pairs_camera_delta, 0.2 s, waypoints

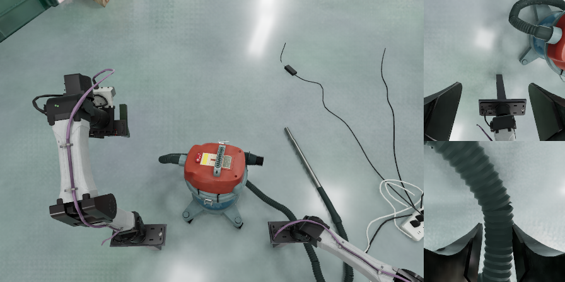R 528 723 944, 1 67 74, 5 74 -67, 36. L -333 -24 757, 3 7 100, 100 -3 -3, 87. Camera 1260, -1 -53 -85

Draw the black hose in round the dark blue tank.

R: position x=-10 y=-13 z=+50 rotation rx=+8.5 ry=-1.4 rz=-1.3 grip=-36 | L: position x=+0 y=+0 z=+0
